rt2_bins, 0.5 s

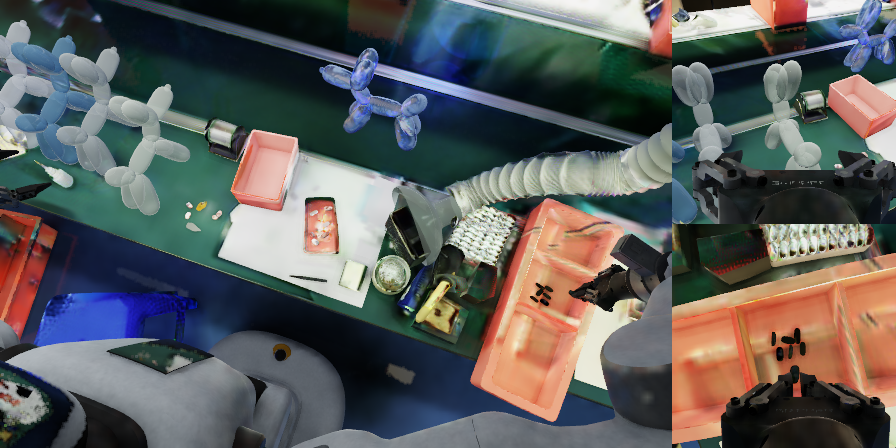R 445 -631 114, 3 10 -99, 94 -35 0, 9. L 296 463 275, 75 -29 -60, -37 -93 -2, 102. Camera 144 -198 966, 31 11 -94, 33 -95 0

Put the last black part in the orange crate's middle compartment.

0 128 121 97 128 128 128 243 128 128 128 128 128 128 0
